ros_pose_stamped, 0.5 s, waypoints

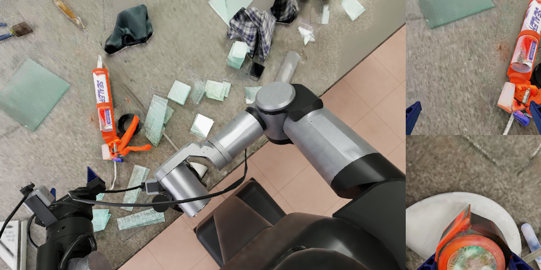R 250 10 45, 7 12 -99, 85 -53 0, 60. L 438 224 205, 79 -11 -60, -15 -99 -2, 103. Camera 234 -62 822, 11 -9 -99, -65 -76 0
right_pose: {position: {x: 0.2504, y: 0.0098, z: 0.0448}, orientation: {x: -0.872, y: -0.485, z: -0.059, w: 0.035}}
right_gripper: {position: 0.0596}
left_pose: {position: {x: 0.4380, y: 0.2239, z: 0.2048}, orientation: {x: 0.893, y: -0.070, z: 0.444, w: 0.026}}
left_gripper: {position: 0.1034}

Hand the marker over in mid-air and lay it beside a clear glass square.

right_pose: {position: {x: 0.2510, y: 0.0102, z: 0.0481}, orientation: {x: -0.871, y: -0.486, z: -0.059, w: 0.035}}
right_gripper: {position: 0.0808}
left_pose: {position: {x: 0.4371, y: 0.2236, z: 0.2045}, orientation: {x: 0.893, y: -0.072, z: 0.444, w: 0.026}}
left_gripper: {position: 0.1024}
